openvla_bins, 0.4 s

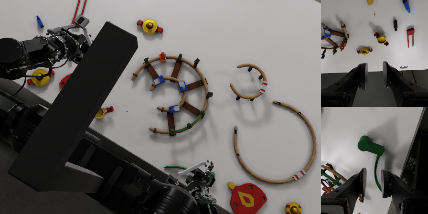R 104 206 1148, -5 -32 95, -45 85 26, 27. L -203 -179 1054, 33 -29 90, -81 -57 12, 29. Camera 1193, 0 -21 -98

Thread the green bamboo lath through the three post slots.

128 130 132 128 128 128 68 128 128 128 128 128 128 91
